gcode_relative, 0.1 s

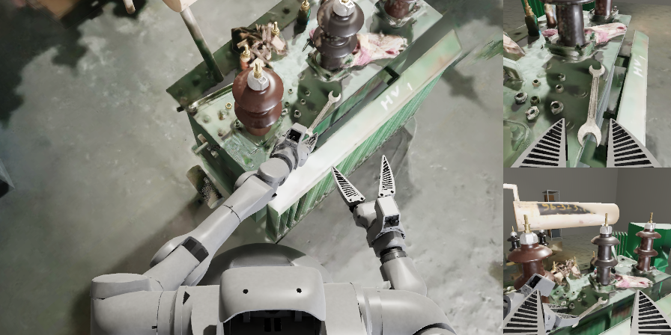R 382 -240 291, 95 18 -24, 18 -98 0, 119. L 582 -138 47, 68 -37 -63, -48 -88 0, 54. Camera -22 13 1410, 34 1 -94, -1 -100 -2

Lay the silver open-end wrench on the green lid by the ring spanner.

T1 G91 G1 X0.0 Y0.0 Z0.0 A0.0 B0.0 C0.0 S119.5
T2 G91 G1 X1.3 Y-1.2 Z-1.4 A0.0 B0.0 C0.0 S55.5
